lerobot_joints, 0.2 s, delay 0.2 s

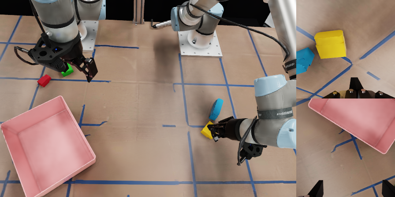R joints 96 -89 96 -99 -92 30, 496 -196 298, 4 -2 -100, -40 -92 0, 87. L joints -78 -123 -77 -96 76 -25, 602 299 118, -38 -32 -87, 65 -76 -1, 0. Camera 877 -5 825, -49 7 -87, 1 100 7
{"right_j1.pos": 96.0, "right_j2.pos": -89.2, "right_j3.pos": 95.5, "right_j4.pos": -99.4, "right_j5.pos": -91.6, "right_j6.pos": 29.6, "right_grip.pos": 99, "left_j1.pos": -78.4, "left_j2.pos": -123.5, "left_j3.pos": -76.9, "left_j4.pos": -96.1, "left_j5.pos": 76.5, "left_j6.pos": -25.4, "left_grip.pos": 0}

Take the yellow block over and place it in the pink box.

{"right_j1.pos": 96.0, "right_j2.pos": -89.2, "right_j3.pos": 95.5, "right_j4.pos": -99.4, "right_j5.pos": -91.6, "right_j6.pos": 29.8, "right_grip.pos": 100, "left_j1.pos": -76.0, "left_j2.pos": -122.8, "left_j3.pos": -79.8, "left_j4.pos": -94.2, "left_j5.pos": 76.4, "left_j6.pos": -24.8, "left_grip.pos": 46}
